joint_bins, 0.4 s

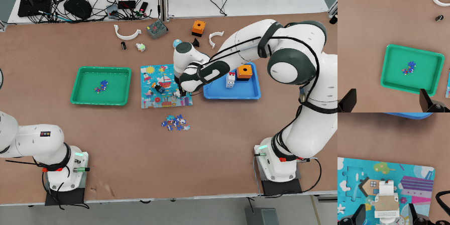R joints 41 27 10 -119 -8 145 138, 365 -70 50, -2 -1 -100, -99 -14 2, 64. L joints 3 -3 -9 -91 2 87 -12, 530 491 506, 0 4 -100, 10 -99 -4, 90. Camera -233 9 1076, 41 0 -91, -4 -100 -1

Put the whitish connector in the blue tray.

129 134 126 129 127 133 129 183 128 128 128 128 128 128 128 255
